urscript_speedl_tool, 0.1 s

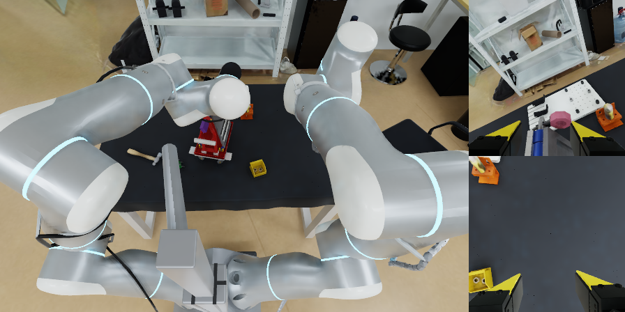R 292 715 632, -3 99 17, 98 0 18, 48. L -39 653 735, -10 59 80, 90 40 -18, 44. Camera 965, 1 84 55, 100 -2 0

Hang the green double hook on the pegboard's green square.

speedl(in_tool([0.000, 0.000, 0.000, 0.00, 0.00, 0.00]), a=5) # right
rq_move(111) # right
speedl(in_tool([0.019, 0.012, -0.050, -0.02, 0.03, 0.00]), a=5) # left
rq_move(124) # left
